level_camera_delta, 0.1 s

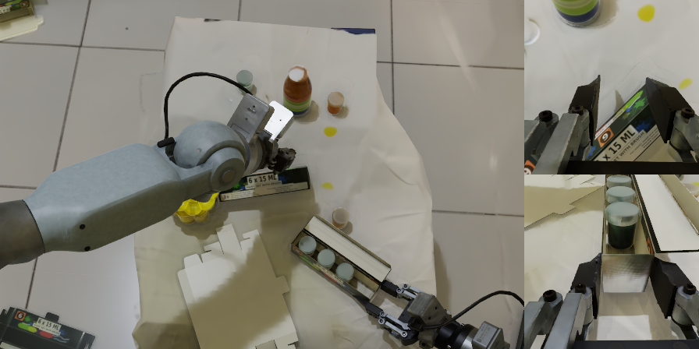R 177 1139 298, -76 33 57, 60 1 80, 36. L 38 1061 533, 36 81 45, 79 -1 -62, 37. Camera 1113, 0 91 41, 100 0 0

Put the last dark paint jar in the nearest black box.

R500500500500500500496 L485493536501500501499
